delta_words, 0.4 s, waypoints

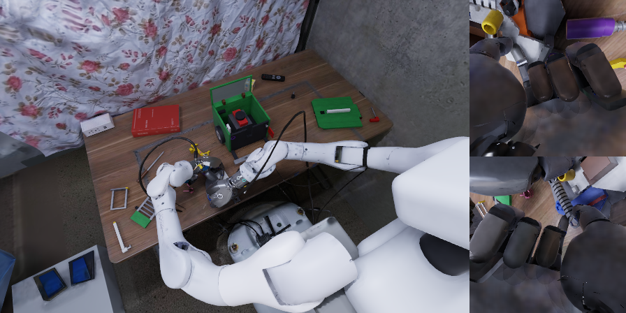R -73 921 350, -29 83 48, 88 3 48, 10, tips -57 -152 228, -58 -171 227, -25 -142 141, -5 -144 132, 11 -151 128. L -58 933 430, 26 91 -32, 5 31 95, 0, tips -62 159 209, -64 169 214, -35 149 126, -22 154 116, -3 163 109. Camera 963, 0 86 51, 100 0 0

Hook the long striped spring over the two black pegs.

R right 5 down 2 near 9 tipaway 2 cw 1 tipleft 1 close 10t500500500i500500500l500500500 L left 1 down 6 near 3 tipnear 2 ccw 1 tipleft 1
